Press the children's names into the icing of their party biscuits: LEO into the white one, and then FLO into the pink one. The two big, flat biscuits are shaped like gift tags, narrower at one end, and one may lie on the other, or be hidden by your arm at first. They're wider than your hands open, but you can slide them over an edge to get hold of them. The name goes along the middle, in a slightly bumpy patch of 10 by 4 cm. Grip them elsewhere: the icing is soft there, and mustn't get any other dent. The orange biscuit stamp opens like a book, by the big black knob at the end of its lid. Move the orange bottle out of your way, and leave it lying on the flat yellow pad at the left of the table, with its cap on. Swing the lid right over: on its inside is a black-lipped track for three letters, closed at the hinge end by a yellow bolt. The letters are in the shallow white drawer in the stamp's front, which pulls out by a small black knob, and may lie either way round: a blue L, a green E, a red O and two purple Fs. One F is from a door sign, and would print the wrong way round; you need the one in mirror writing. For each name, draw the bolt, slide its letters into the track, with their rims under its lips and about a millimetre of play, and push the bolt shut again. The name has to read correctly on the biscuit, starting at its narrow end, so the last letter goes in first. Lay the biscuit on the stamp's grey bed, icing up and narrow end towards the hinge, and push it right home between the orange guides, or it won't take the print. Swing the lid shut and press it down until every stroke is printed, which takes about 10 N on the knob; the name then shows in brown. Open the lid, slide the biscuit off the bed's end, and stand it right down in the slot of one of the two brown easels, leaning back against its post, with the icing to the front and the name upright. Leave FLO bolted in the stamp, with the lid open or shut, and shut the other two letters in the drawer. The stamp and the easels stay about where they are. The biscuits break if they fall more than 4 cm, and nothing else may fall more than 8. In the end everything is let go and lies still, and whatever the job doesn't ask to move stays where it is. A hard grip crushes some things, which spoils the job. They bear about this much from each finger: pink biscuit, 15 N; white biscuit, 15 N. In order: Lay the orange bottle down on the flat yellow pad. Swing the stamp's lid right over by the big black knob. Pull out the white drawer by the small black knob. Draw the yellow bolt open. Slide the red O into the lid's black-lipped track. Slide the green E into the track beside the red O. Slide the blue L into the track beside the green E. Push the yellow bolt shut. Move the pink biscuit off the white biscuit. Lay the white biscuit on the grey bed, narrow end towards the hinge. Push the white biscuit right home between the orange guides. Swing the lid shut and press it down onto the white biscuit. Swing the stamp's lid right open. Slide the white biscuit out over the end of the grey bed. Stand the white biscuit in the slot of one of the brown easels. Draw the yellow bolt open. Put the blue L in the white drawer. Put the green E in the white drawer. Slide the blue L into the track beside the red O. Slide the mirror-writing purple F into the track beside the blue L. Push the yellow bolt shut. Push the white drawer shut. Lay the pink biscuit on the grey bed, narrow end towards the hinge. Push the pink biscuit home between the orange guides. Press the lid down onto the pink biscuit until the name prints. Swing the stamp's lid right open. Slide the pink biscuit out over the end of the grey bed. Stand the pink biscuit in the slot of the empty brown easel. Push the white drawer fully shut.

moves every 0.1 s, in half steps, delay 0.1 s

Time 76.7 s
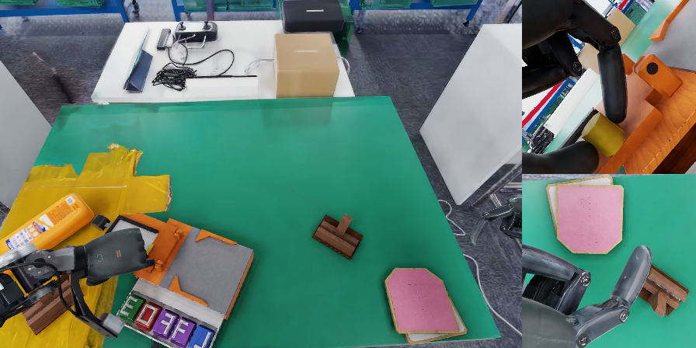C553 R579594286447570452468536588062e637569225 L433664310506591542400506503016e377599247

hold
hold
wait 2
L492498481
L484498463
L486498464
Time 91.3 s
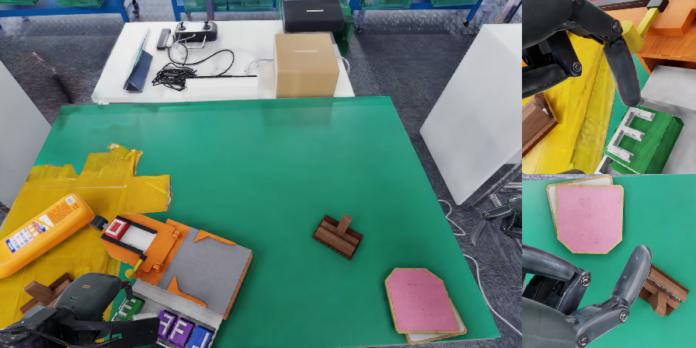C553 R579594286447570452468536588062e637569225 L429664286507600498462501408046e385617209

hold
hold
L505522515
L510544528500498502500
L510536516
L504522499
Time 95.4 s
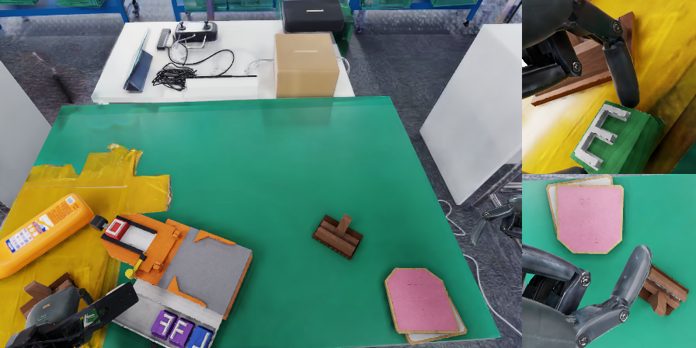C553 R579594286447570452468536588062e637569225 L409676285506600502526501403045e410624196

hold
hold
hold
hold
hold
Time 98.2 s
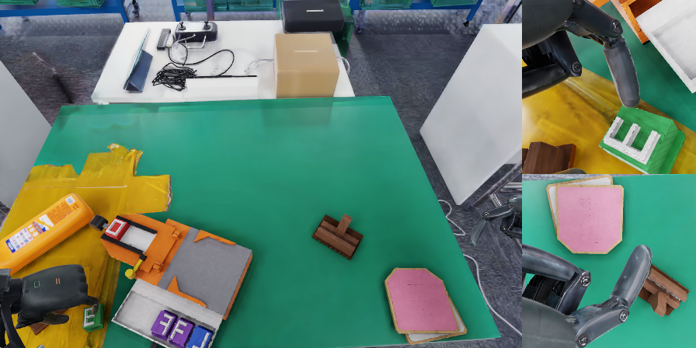C553 R579594286447570452468536588062e637569225 L406669284505599487403501475045e364592236

L495502497
L498502498
hold
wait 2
L518520508
L536540517500498500500
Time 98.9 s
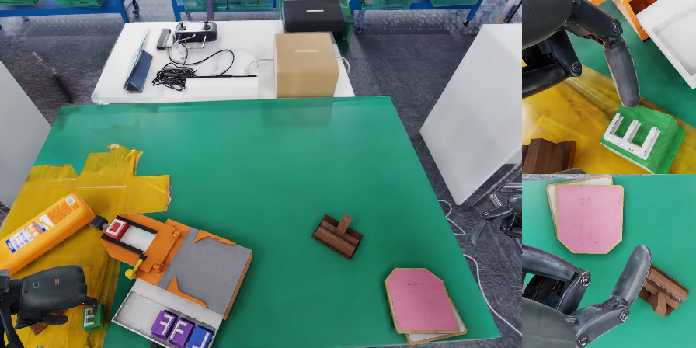C553 R579594286447570452468536588062e637569225 L406671285504599487403500474045e365593236

L529536510
L504524501
L495512497
L500504498
hold
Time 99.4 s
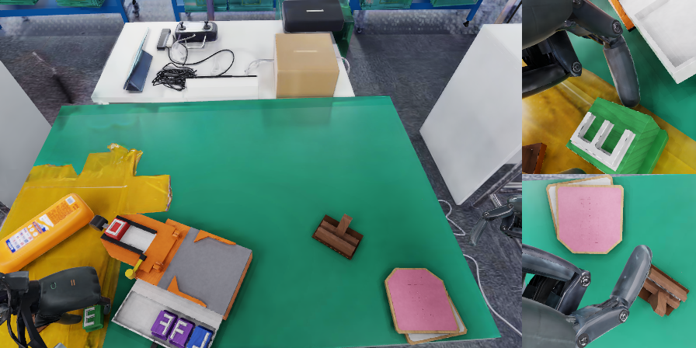C553 R579594286447570452468536588062e637569225 L409676286504599487404501473045e369597238

L502498500
hold
hold
L500500500500500500460
L500500500500500500460
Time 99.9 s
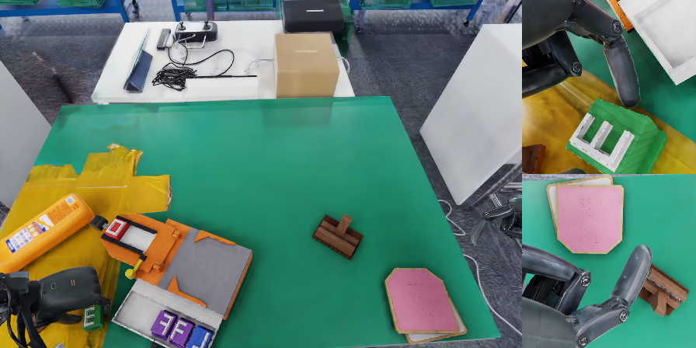C553 R579594286447570452468536588062e637569225 L409676286504599487404501474035e369597238

L500500500500500500469
L500500500500500500469
L500500500500500500469
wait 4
L500492500500464500490
L500484498500426500490
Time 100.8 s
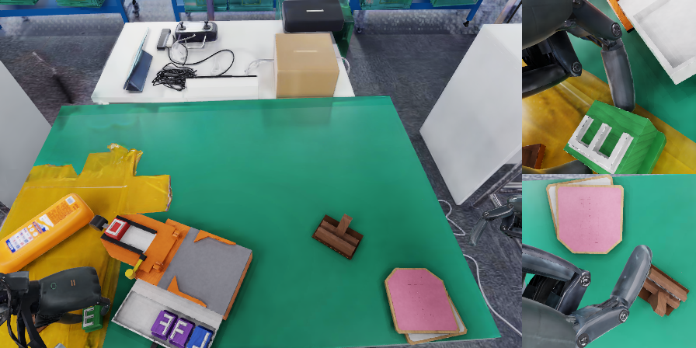C553 R579594286447570452468536588062e637569225 L409675287506599488407501463035e368597236

L496490491500416500490
L498500490498416498490
L500502490498426498490
L502502491500434498490
L503500493500436498490
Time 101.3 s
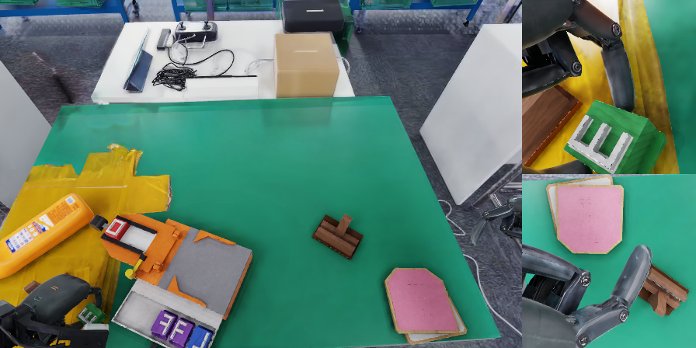C553 R579594286447570452468536588062e637569225 L408674286512599495457501410035e364598223

L505502493500436498490
L505502495500436498490
L505502495500436498490
L505500497500438498490e643622367
L502506489499434496490e725634357
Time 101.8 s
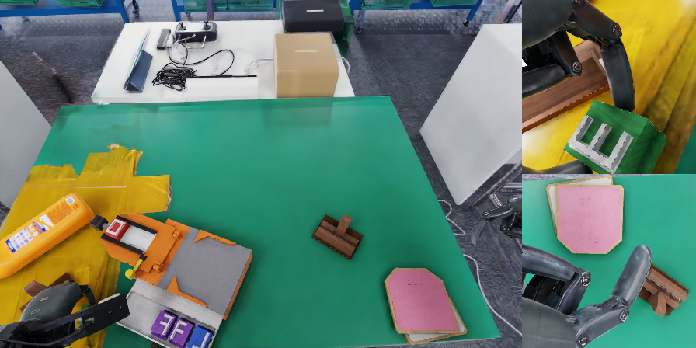C553 R579594286447570452468536588062e637569225 L410674287513599504507503400035e374607211

L488510484497454497490e677588402
L482518475493478497490e600536450
L492512490
L500508502
L502504502e532510497
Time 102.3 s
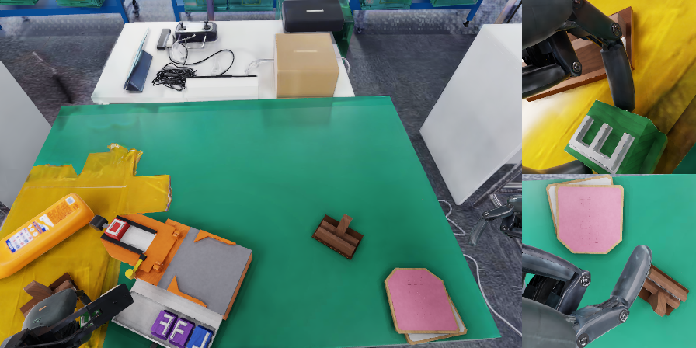C553 R579594286447570452468536588062e637569225 L408676285513599504525501403035e398621197

L503498503e540512495
hold
hold
L502500500500500500519
L502500500500500500519
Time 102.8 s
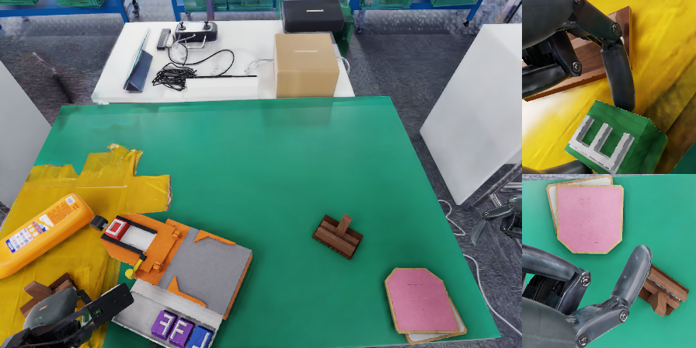C553 R579594286447570452468536588062e637569225 L408676285513599504525501403035e402622196

L502500500500500500515
L500500500500500500505
hold
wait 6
L500482500
L500464500
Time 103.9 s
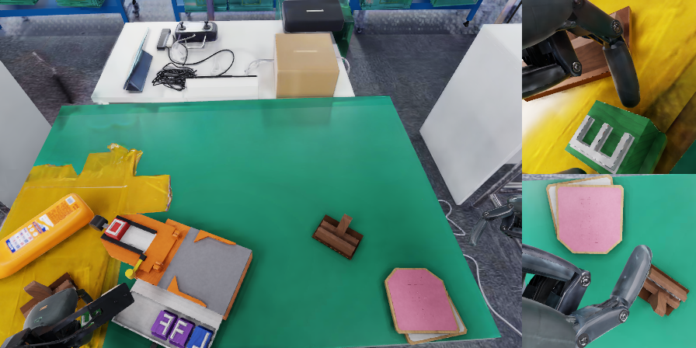C553 R579594286447570452468536588062e637569225 L409675285513599504525500403045e401622196

L496460501502510500500e509500492
L494468499502520500500e501500496
L496482499500560498500
L492494500500600500500
L482500500501592504500
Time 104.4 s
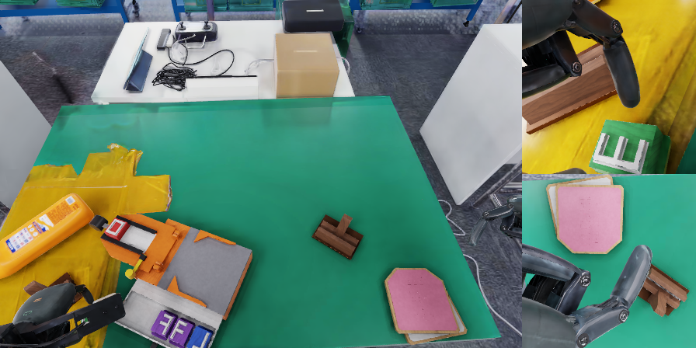C553 R579594286447570452468536588062e637569225 L409668284516599498481501402045e392618199

L484502501501574504500
L490500500500568502500
L486498503501568504500
L488496503501568504500
L489496504500568502500
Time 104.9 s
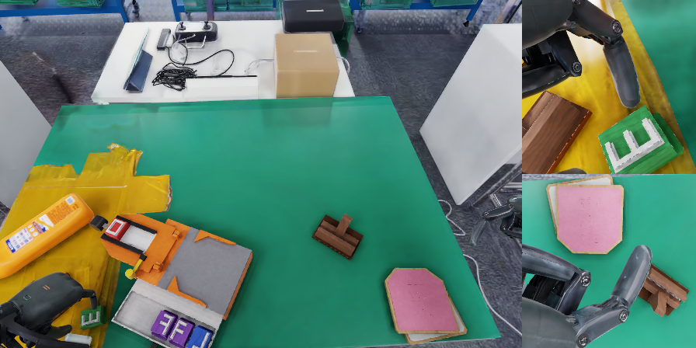C553 R579594286447570452468536588062e637569225 L407669283510599490424501435045e372607214

L491496504500564500505e462450582
L489496506500558502505e451416605
L483498506501542504500
L485498505501530504500e479436572
L487496505501512504500
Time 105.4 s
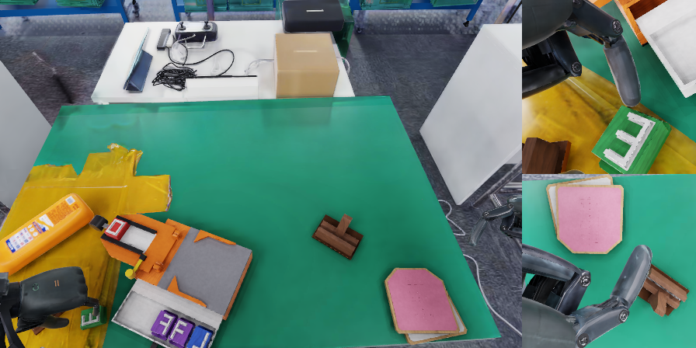C553 R579594286447570452468536588062e637569225 L406669283505599486403502475047e364595232

L495496505502498502500
hold
hold
hold
hold
